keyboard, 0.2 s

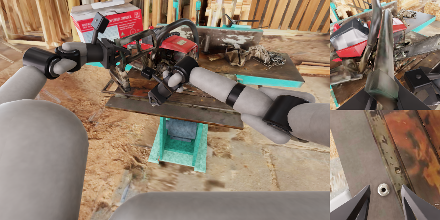R -51 463 521, -48 81 33, 55 -1 83, 41. L -143 260 545, 73 27 62, 62 12 -78, 17. Base. Camera 496, -1 71 70, 100 1 0

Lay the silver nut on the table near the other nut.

R> a3 f3 s2 x1 L> x17
